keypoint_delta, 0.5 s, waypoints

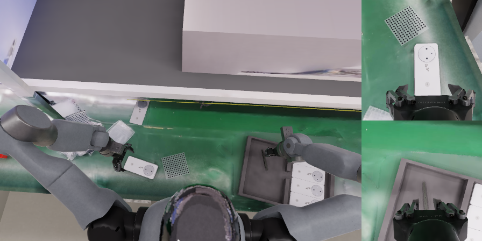R 436 1185 310, -1 99 15, 100 0 2, 34. L -242 1211 279, 30 95 -10, -34 1 -94, 93. Camera 1279, 0 92 38, 100 -1 0

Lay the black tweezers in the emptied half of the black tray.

done
